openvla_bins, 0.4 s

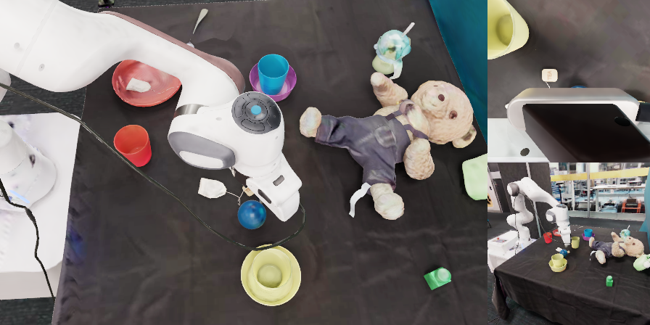R 21 54 815, 1 46 89, 67 66 -35, 32. Camera 851, 0 -45 -89

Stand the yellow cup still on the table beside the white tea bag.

130 85 137 121 152 166 101
